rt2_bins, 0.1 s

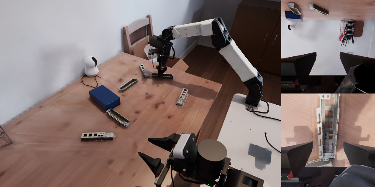R 499 -277 35, 12 7 -99, -44 90 2, 58. L 249 299 170, 99 2 -14, -2 100 0, 53. Camera 92 581 628, 42 -66 -62, -85 -53 0

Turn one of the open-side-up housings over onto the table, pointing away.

0 128 128 124 128 128 128 85 131 123 128 120 137 127 105
